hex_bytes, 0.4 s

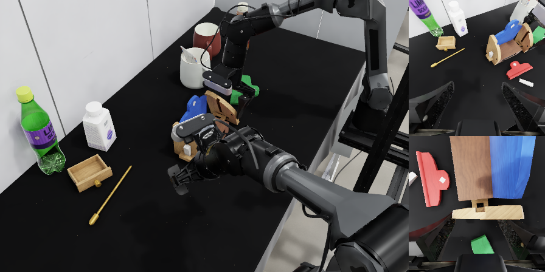R 56 739 823, -14 96 -22, -82 1 58, 86. L -13 642 529, -32 81 49, 84 0 54, 99. Camera 787, 0 72 70, 100 0 0

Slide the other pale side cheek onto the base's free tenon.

7F68408218008008008CF800800800800800800000
